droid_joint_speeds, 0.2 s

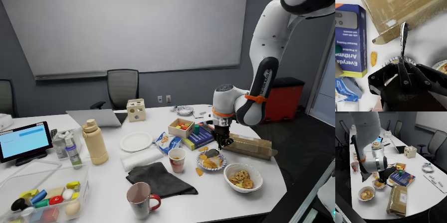R joints -12 28 7 -140 -52 169 -43, 463 -4 78, 7 -12 -99, -100 3 -8, 7. Camera 18 590 630, 77 -48 -42, -56 -83 -7

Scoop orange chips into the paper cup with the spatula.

[-0.10, -0.13, 0.16, -0.04, 0.17, -0.11, -0.14, 1.00]
